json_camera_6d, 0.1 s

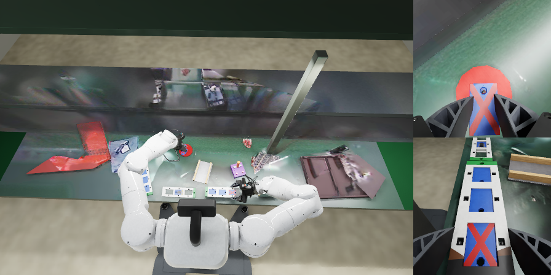R 163 344 1347, -79 29 54, 4 -86 51, 62. L -158 64 1477, 29 19 94, 75 57 -35, 31. Camera 1377, -1 -51 -86
{"right": {"position": [0.163, 0.344, 1.347], "rotation": [-0.614, -0.421, -0.667, 0.037, -0.860, 0.509], "gripper": 0.062}, "left": {"position": [-0.158, 0.064, 1.477], "rotation": [0.598, -0.801, -0.025, 0.746, 0.567, -0.349], "gripper": 0.031}}

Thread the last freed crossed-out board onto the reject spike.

{"right": {"position": [0.163, 0.344, 1.347], "rotation": [-0.614, -0.421, -0.668, 0.037, -0.860, 0.508], "gripper": 0.048}, "left": {"position": [-0.158, 0.069, 1.483], "rotation": [0.601, -0.799, -0.022, 0.744, 0.569, -0.350], "gripper": 0.017}}
